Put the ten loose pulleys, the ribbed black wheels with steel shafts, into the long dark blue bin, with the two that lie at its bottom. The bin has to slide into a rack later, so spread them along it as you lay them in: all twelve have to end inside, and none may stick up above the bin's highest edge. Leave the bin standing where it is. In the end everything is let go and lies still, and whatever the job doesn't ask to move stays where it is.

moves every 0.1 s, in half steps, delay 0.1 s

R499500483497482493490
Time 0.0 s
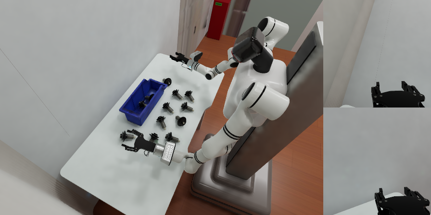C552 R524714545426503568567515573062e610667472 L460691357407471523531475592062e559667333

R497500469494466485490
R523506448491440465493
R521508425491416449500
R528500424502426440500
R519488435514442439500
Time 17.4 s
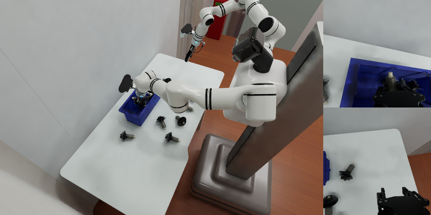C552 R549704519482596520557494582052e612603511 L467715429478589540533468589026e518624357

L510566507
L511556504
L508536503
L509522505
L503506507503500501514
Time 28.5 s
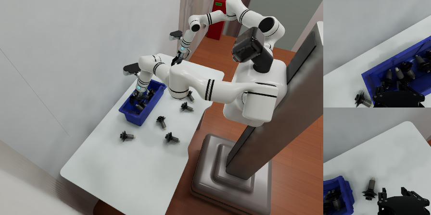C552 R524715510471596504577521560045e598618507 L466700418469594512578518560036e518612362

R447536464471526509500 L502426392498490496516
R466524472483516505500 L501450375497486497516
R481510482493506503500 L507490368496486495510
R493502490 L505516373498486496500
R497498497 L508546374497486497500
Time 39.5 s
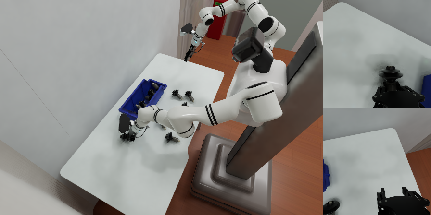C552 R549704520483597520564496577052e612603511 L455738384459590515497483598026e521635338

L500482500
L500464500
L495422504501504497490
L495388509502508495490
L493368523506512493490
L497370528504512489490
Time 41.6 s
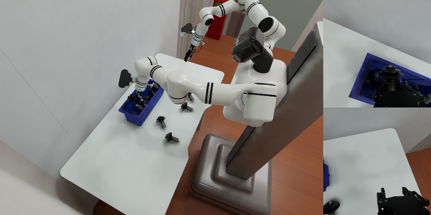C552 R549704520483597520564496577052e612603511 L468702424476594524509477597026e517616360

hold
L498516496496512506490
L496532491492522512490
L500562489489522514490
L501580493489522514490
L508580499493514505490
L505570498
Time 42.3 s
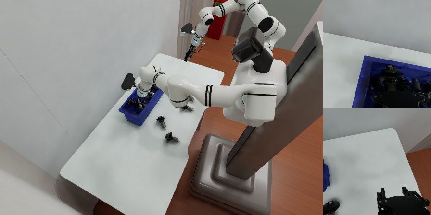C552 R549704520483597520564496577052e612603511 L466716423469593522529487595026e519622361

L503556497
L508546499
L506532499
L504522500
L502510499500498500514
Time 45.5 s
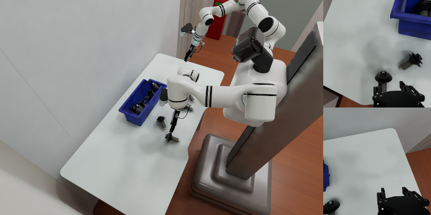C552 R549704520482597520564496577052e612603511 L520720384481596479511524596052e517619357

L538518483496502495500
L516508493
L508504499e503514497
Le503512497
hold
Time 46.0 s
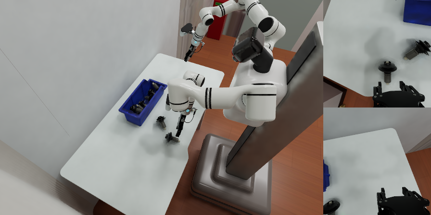C552 R549704520482597520564496577052e612603511 L525723382482596477512525596052e518623358

hold
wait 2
L499516498500498500500
L496532495
L491550489500498500500
L486560489
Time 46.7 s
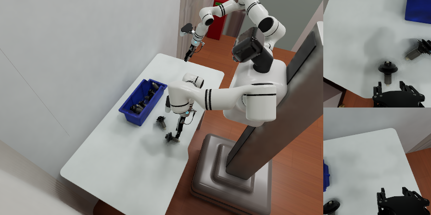C552 R549704520482597520564496577052e612603511 L524727381482596477512525596052e519626357

L485552487e514548478
L489540490e514544478
L494530487
L498518495
L497508499500498500460
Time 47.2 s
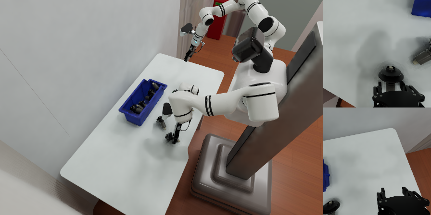C552 R549704520482597520564496577052e612603511 L520738379482596477511525596052e521634353

L499504498500498500460e504510494
L501502497500500500462e504510494
L502502499500500500476
L502500499500500500476
L502500499500500500475
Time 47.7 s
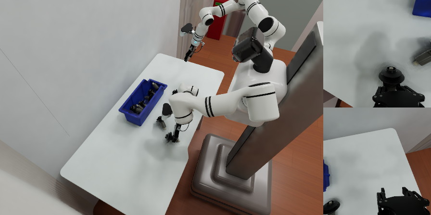C552 R549704520482597520564496577052e612603511 L520738379482596477510525596026e521634352

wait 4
L500482500
L500464500
L476424515506504504490
L458396528510508509490
L429390542518512516490
L417398554523514518490
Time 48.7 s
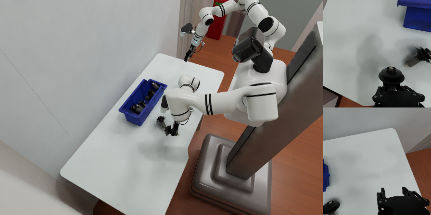C552 R549704520482597520564496577052e612603511 L515720385478597486515518597026e517625349

L406408564526514519490
L402416570526514519490
L396434577523514518490
L391448581523512516490
L390468584513506510490
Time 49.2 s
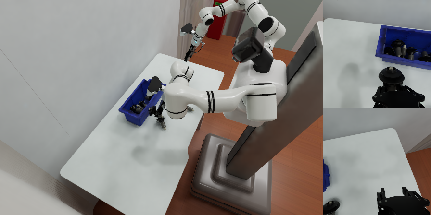C552 R549704520482597520564496577052e612603511 L494703402466593509527501596026e515614345

L389482586504500505490
L411492585
L428498580
L454506555
L478508538
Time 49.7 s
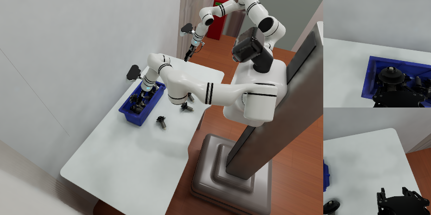C552 R549704520482597520564496577052e612603511 L469700419463592512528498596026e517615359

L493506518
L496498511
L498496505
L498494505
L498494505
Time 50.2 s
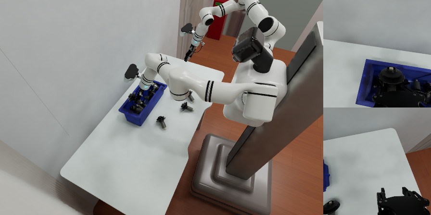C552 R549704520482597520564496577052e612603511 L467702422463592512528498596026e518616364

L498494505
L499496503
hold
hold
hold
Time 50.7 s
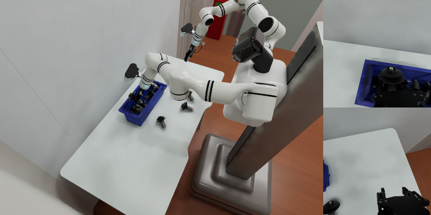C552 R549704520482597520564496577052e612603511 L467701423463592513528498596026e519616366

hold
L506500513497508503490
L511500526492516506490
L526502548485530511490
L531502561482538513490
L529502551486530508490
L521502532492518506490
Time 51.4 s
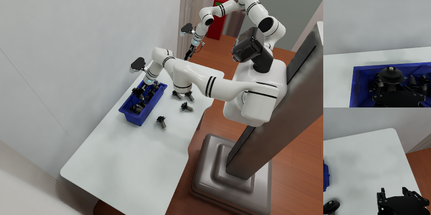C552 R549704520482597520564496577052e612603511 L471701432458590512547510588026e522616373

L508520512495508504490
L504536505
L504560498
L503578497
L507580495
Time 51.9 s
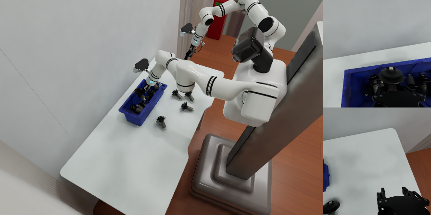C552 R549704520482597520564496577052e612603511 L472709436456589512551514585026e526620378

L508570499
L508556499
L510546498
L508532499
L506522499
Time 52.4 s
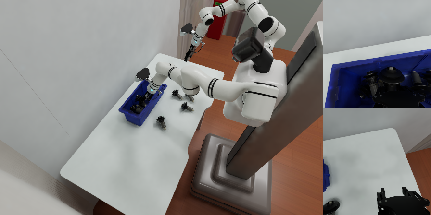C552 R549704520482597520564496577052e612603511 L472722435456589512552514584026e532628382

L504512500499500498514
L505506502499500498511
L503502503500500500509
L505504502
L504504500
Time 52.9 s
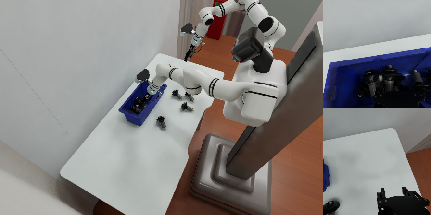C552 R549704520482597520564496577052e612603511 L473724435457589511551514585036e534630383

hold
hold
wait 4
L503480501501504497500
L507460501500510496500
L500414489501518493500
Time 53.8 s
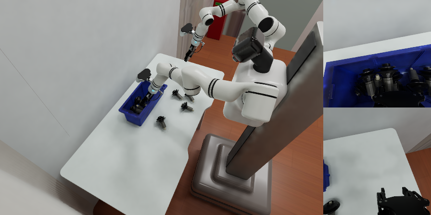C552 R549704520482597520564496577052e612603511 L476721437460591514556512582036e529626377

L499382478502522490500
L517388440507524490516
L548414406506526489516
L560470379503526488510
L561506381507526490500
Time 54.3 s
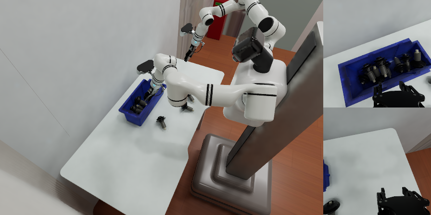C552 R549704520482597520564496577052e612603511 L488700423476593527577501564052e516616350

L563556387508526488500
L556582399509526490500
L549590413507522490500
L543582429507518490500
L527556453506512493500
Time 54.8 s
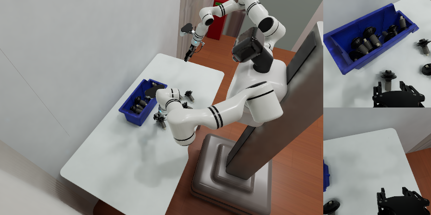C552 R549704520482597520564496577052e612603511 L504719400492592538591490541052e519621322

L516536467505504496500
L503514488
L500506491
L495498498
L495498498
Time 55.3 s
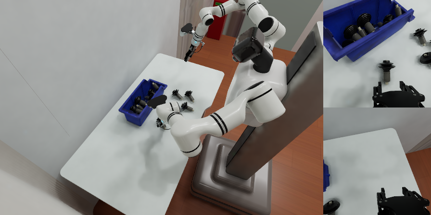C552 R549704520482597520564496577052e612603511 L506723396495592540591488540052e523625317

L496498500
L496500500
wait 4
L500510504
L500520509
L504538518
L502548525
L503546531
L501542532
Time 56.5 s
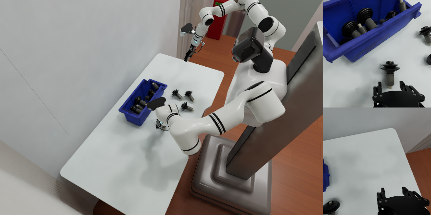C552 R549704520482597520564496577052e612603511 L505731399494592540591488540052e523630321

L501532528
L503526523
L503516516
L505510511
L503504507499502498460
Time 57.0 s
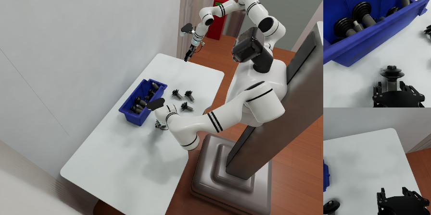C552 R549704520482597520564496577052e612603511 L504738404494592540591488540052e523636327

L503502503499502498460
L503502503500500500462
L503502501500500500475
L503502501500502500475
L503500501500500500475
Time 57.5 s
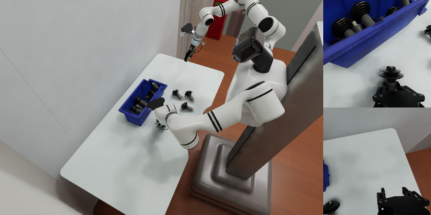C552 R549704520482597520564496577052e612603511 L504738405495592540591488539026e523636328

hold
hold
hold
hold
L503484501
L503466501
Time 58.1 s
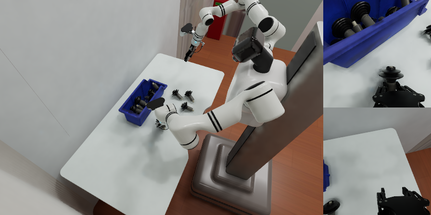C552 R549704520482597520564496577052e612603511 L505737405496592540591487539026e522634328

L492426508
L486394513
L479380527
L475380533
L469392559505478496490
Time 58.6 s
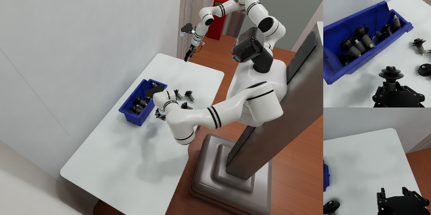C552 R549704520482597520564496577052e612603511 L504716409496592540591487539026e518624328

L462406578508454488490
L457440596511444484490
L456464613515438480490
L461488620516436477490
L461498624518436477490
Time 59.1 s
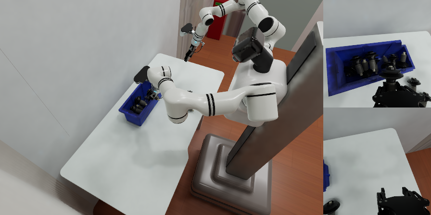C552 R549704520482597520564496577052e612603511 L492700431488589544558470576026e515618343

L469504612519444478490
L475506601515452480490
L484506568511468486490
L498504549508482492490
L499502522503490497490
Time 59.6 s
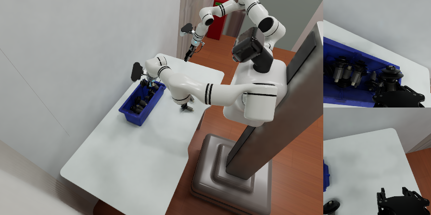C552 R549704520482597520564496577052e612603511 L483701454482585549515453587026e520622364

L502496510
L502496504
hold
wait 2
L497514497499504503490
L498530495495508504490
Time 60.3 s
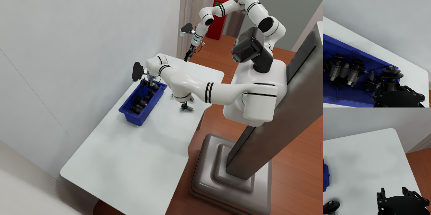C552 R549704520482597520564496577052e612603511 L483701456481585549513452587026e521623367

L502556495493506503490
L505570498495506504490
L510568502
L508564499
L509550500
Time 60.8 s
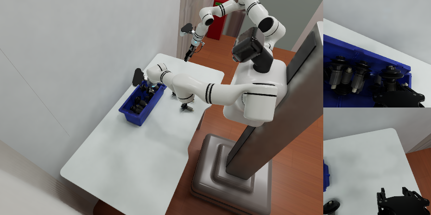C552 R549704520482597520564496577052e612603511 L482716454480586547520457588026e525629372

L510540502
L507526501
L506516504
L504506505501500497514
L506502504499500498511
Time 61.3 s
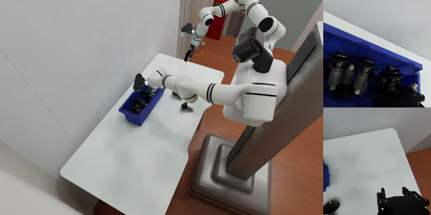C552 R549704520482597520564496577052e612603511 L482723454481586547519456588027e529632375

L506500504500500500509
L504502500
hold
L498502496
hold
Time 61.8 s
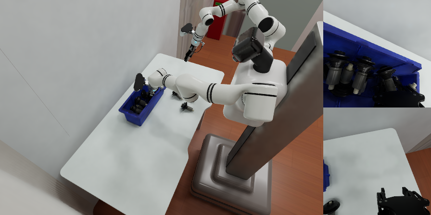C552 R549704520482597520564496577052e612603511 L482722455480586547519456588036e529632376

hold
L503500503
hold
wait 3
L499482494
L499466487
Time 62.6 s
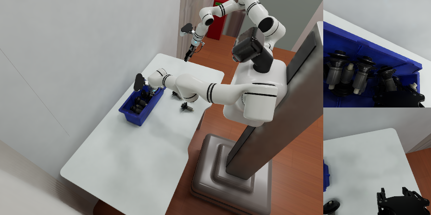C552 R549704520482597520564496577052e612603511 L484721455481586547519456588036e528630374

L487430480500486491500
L487402480501472482500
L492390488503450468516
L503396492504430455516
L539436485500424452510
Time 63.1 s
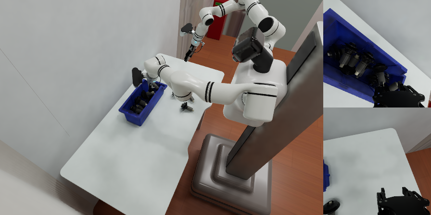C552 R549704520482597520564496577052e612603511 L485700451487589543473455585050e521622368

L573470477499422452500
L584510467495424454500
L575532462494422457500
L580544464492422458500
L581544466490422458500
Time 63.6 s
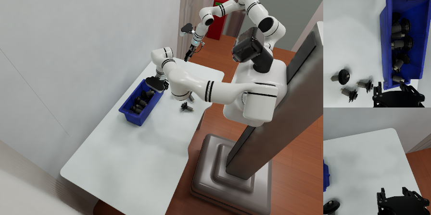C552 R549704520482597520564496577052e612603511 L506701445498594534408485535052e519619365

L583544470487422460500
L585546469485420461500
L587546470484420463500
L587546468482420464500
L587544470480420465500
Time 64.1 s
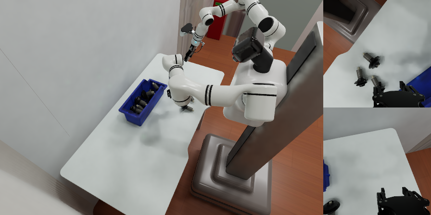C552 R549704520482597520564496577052e612603511 L528712437510596525412520457052e521626365

L587544468477420469500
L579540471477428473500
L571536477479438477500
L547526483486458484500
L532516488491476491500
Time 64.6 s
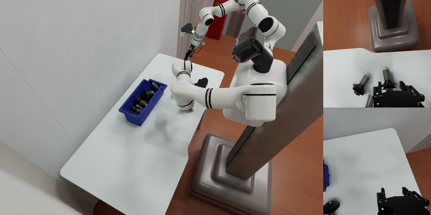C552 R549704520482597520564496577052e612603511 L546721431520597516461523411052e524632366

L512508492497488497500e499498503
L505504498e496494502
L497498503
hold
hold
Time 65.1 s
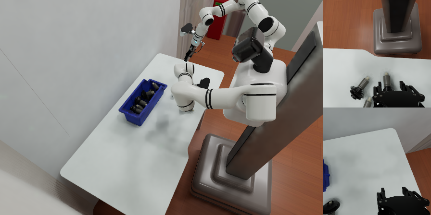C552 R549704520482597520564496577052e612603511 L548722430521597516465522409052e525634365

hold
L501516502502498505500
L502534505506496513500
L507552510506498513500
L507562516508500512500
L505556515505500507500
L504544514
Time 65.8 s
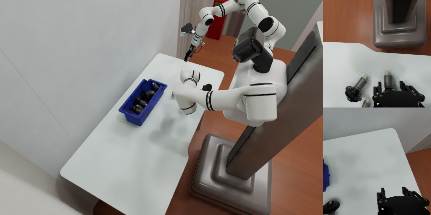C552 R549704520482597520564496577052e612603511 L548734433510597521465523409052e527638366

L500528509
L503518503
L503510501499500498460
L502504499499500498460e499494507
L503500501500500500462
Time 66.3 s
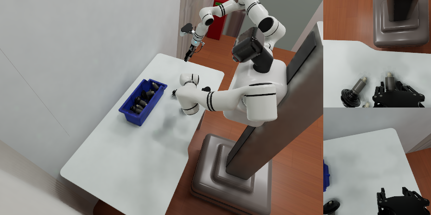C552 R549704520482597520564496577052e612603511 L547739435511597521466523409032e530641367

L500500500500500500475
L500500500500500500475
L500500500500500500475
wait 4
L500484500501512506490
L500470500500526511490
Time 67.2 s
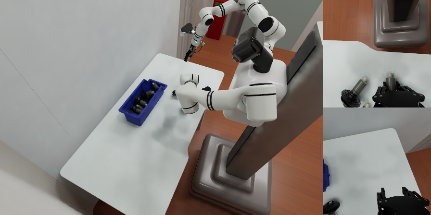C552 R549704520482597520564496577052e612603511 L548737434510597521463523410026e528638369

L484438498499552522490
L469414494498572534490
L445406494495582537490
L425412489492584536490
L410418490489582535490
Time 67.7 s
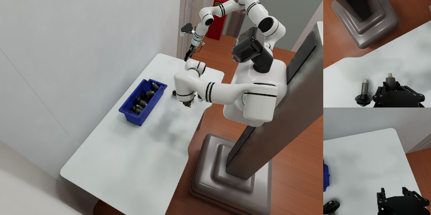C552 R549704520482597520564496577052e612603511 L541721433498599515416506447026e524625372

L407426487487582534490
L404430486481582532490
L404432481477582532490
L399440484476580530490
L395448481473578527490
